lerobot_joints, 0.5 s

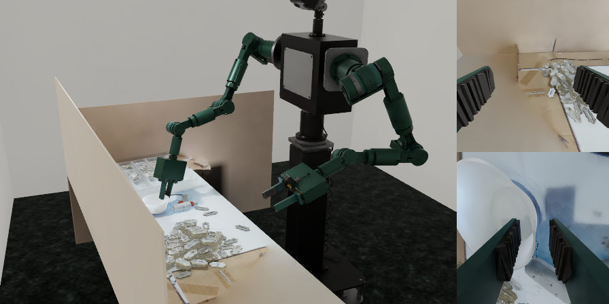R joints -58 97 102 -46 -2 58 64, 576 -136 44, 31 21 -93, -77 -52 -37, 28. L joints 117 99 -91 -122 26 28 -23, 352 468 263, 93 0 -38, 1 -100 3, 80. Camera 944 1679 916, -32 -88 -34, -94 34 0
{"right_j1.pos": -57.5, "right_j2.pos": 97.2, "right_j3.pos": 101.6, "right_j4.pos": -46.4, "right_j5.pos": -2.1, "right_j6.pos": 57.7, "right_j7.pos": 64.2, "right_grip.pos": 35, "left_j1.pos": 117.4, "left_j2.pos": 98.6, "left_j3.pos": -91.1, "left_j4.pos": -122.0, "left_j5.pos": 25.8, "left_j6.pos": 27.8, "left_j7.pos": -23.2, "left_grip.pos": 100}

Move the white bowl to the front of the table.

{"right_j1.pos": -57.1, "right_j2.pos": 97.0, "right_j3.pos": 101.6, "right_j4.pos": -44.7, "right_j5.pos": -2.1, "right_j6.pos": 56.5, "right_j7.pos": 64.2, "right_grip.pos": 35, "left_j1.pos": 117.4, "left_j2.pos": 98.6, "left_j3.pos": -91.1, "left_j4.pos": -122.0, "left_j5.pos": 25.8, "left_j6.pos": 27.8, "left_j7.pos": -23.2, "left_grip.pos": 100}
